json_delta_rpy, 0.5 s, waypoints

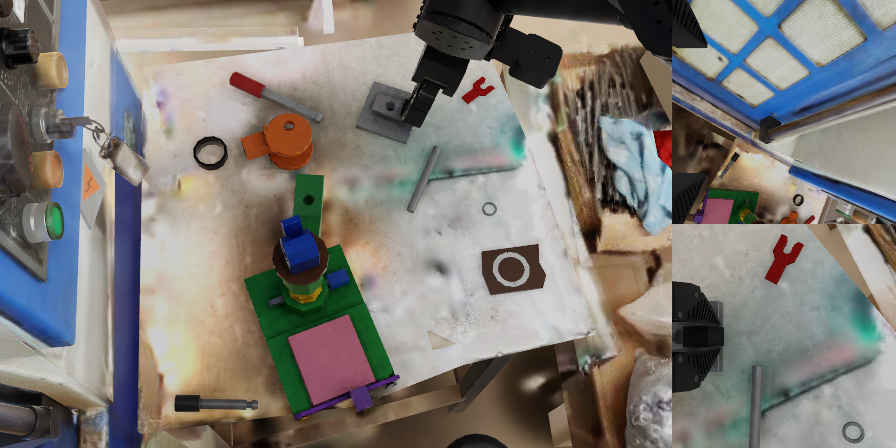R 490 -444 36, 15 7 -99, -41 91 0, 20. L 265 234 528, 54 -9 -84, -16 -99 0, 108. Camera 169 35 1039, 26 -26 -93, -71 -71 0

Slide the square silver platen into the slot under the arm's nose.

{"right": {"position": {"x": -20.4, "y": 40.3, "z": 43.1}, "rotation": {"roll": 0.4, "pitch": -0.5, "yaw": 4.5}, "grip": 0.00}}
